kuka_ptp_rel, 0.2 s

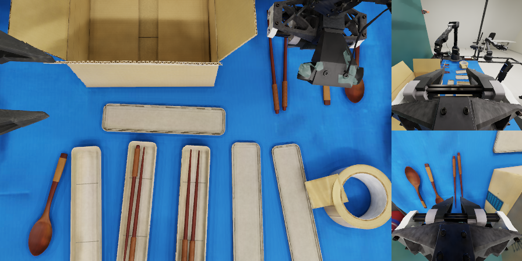R joints -28 0 33 1 52 -115, 158 -179 84, 4 9 -100, 6 99 9, 15. L joints -1 -53 68 -2 -14 -1, -3 180 298, -1 -100 -1, -100 1 3, 61. Camera -135 12 681, 21 -2 -98, 1 -100 2

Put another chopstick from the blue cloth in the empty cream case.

R: PTP_REL {A1 0.07, A2 0.11, A3 -0.20, A4 -0.01, A5 0.11, A6 0.08}
R: GRIP(15.8)
